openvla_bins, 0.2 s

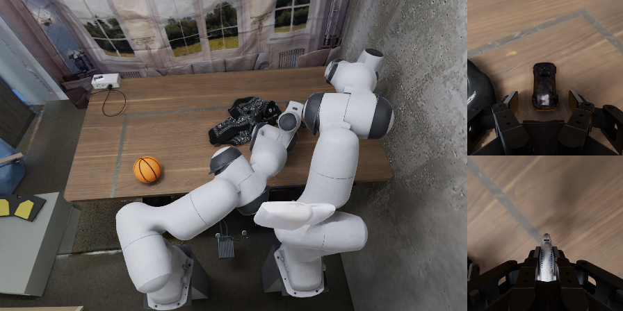R 506 -188 1283, -4 59 80, 82 48 -31, 14. L 298 -172 1379, 27 -13 95, 92 33 -22, 65. Camera 1129, -1 -51 -86

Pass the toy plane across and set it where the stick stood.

128 128 127 128 128 128 0 128 128 127 128 128 128 193
